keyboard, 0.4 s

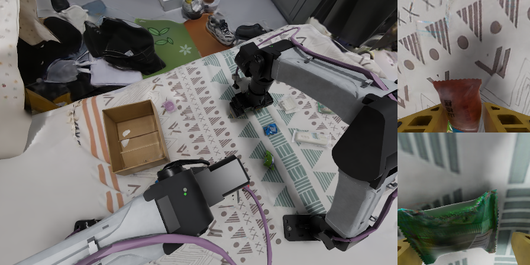R 180 541 246, 4 99 -10, 93 0 37, 73. L 1 461 -17, 9 100 3, 2 3 -100, 29. Camera 551, 1 96 29, 100 -1 0

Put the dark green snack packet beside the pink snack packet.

R> d1 r1 s1 x9 L> x2
